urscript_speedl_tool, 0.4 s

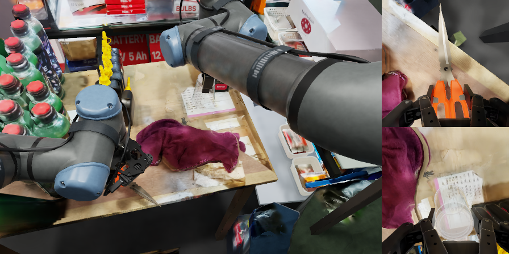R 83 632 618, 0 100 0, -2 0 100, 60. L -141 696 323, 0 100 0, -65 0 -76, 53. Camera 752, 5 81 58, 100 -6 0

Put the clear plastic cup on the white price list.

speedl(in_tool([0.000, -0.001, 0.002, 0.00, 0.00, 0.00]), a=5) # right
rq_move(80) # right
speedl(in_tool([0.000, 0.000, 0.002, 0.00, 0.00, 0.00]), a=5) # left
rq_move(220) # left
